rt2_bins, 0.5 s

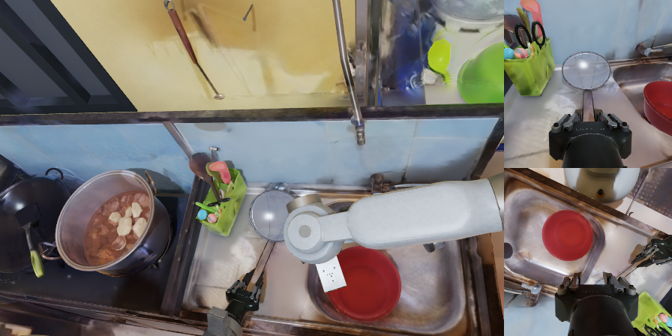R 418 -74 301, 19 1 -98, -5 100 1, 45. L 462 104 138, 73 -44 -52, -52 -86 0, 26. Camera 148 -70 1158, 54 10 -84, -18 -95 -24

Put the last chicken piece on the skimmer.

0 128 128 128 128 128 128 139 127 129 136 127 129 127 104
